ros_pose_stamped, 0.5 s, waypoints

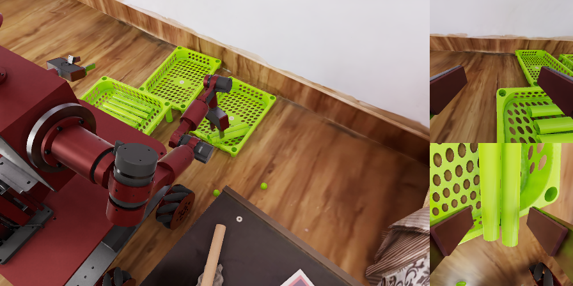R 567 -266 108, -5 -18 -98, -38 -90 19, 68. L 475 429 271, 94 1 -33, 2 -100 1, 92. Camera -158 -702 1229, 48 30 -82, 53 -85 0
right_pose: {position: {x: 0.5667, y: -0.2662, z: 0.1076}, orientation: {x: 0.976, y: -0.197, z: -0.006, w: 0.096}}
right_gripper: {position: 0.0685}
left_pose: {position: {x: 0.4754, y: 0.4293, z: 0.2714}, orientation: {x: -0.815, y: -0.010, z: -0.579, w: 0.001}}
left_gripper: {position: 0.0917}

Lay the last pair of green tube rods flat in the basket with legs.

right_pose: {position: {x: 0.5576, y: -0.2680, z: 0.0808}, orientation: {x: 0.976, y: -0.197, z: -0.005, w: 0.097}}
right_gripper: {position: 0.0644}
left_pose: {position: {x: 0.4754, y: 0.4293, z: 0.2714}, orientation: {x: -0.816, y: -0.010, z: -0.578, w: 0.001}}
